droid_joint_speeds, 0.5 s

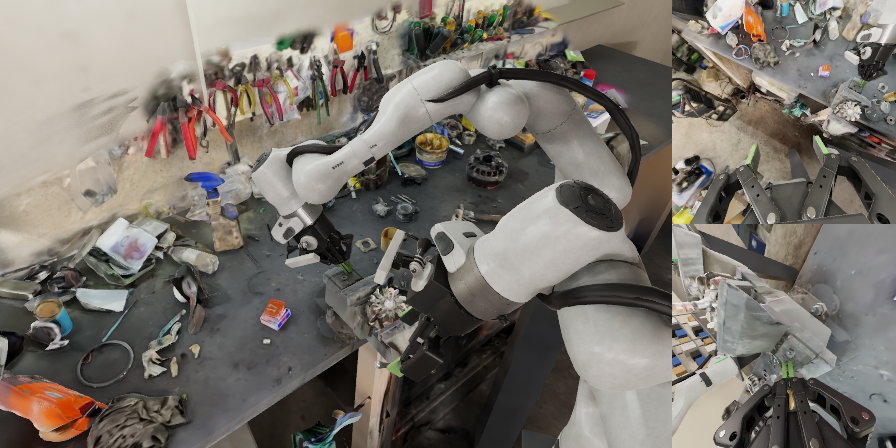R joints 13 44 12 -77 3 87 -68, 519 -47 122, -58 -4 -82, 82 3 -58, 4. L joints 4 -63 7 -161 0 126 11, 346 356 397, 48 -2 -88, -2 -100 2, 88. Camera 324 808 997, 20 -74 -64, -96 -27 1

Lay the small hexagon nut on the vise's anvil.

[0.01, 0.18, 0.00, 0.27, 0.01, -0.22, 0.02, 1.00, 0.00, 0.00, 0.00, 0.00, 0.00, 0.00, 0.00, 0.00]
